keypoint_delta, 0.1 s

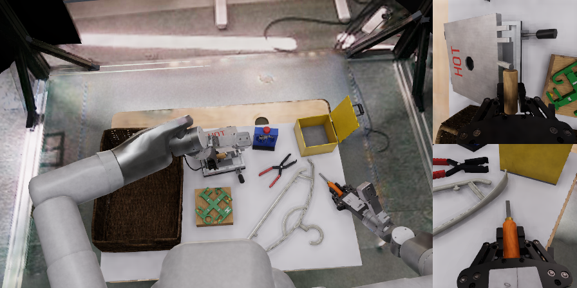R 365 1222 382, -54 39 75, 81 0 58, 18. L -23 1098 447, 27 94 22, 20 17 -96, 17. Camera 1238, -2 91 41, 100 2 0

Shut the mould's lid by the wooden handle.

R500500500514500510486500490 L502522491500498506506506474
